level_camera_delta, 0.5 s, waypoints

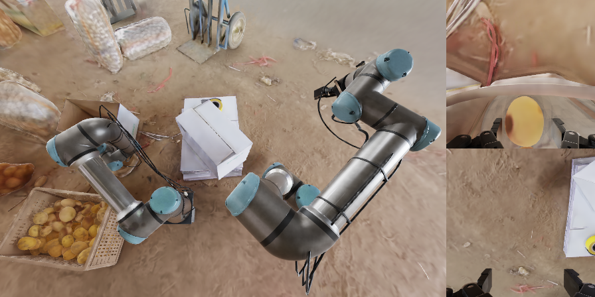R 419 583 533, 0 88 47, -100 -1 1, 87. L -763 1245 576, -3 96 26, 34 26 -90, 64. Camera 1299, -1 89 45, 100 2 0

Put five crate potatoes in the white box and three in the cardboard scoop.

R500500500500500500501 L481345426500500500501
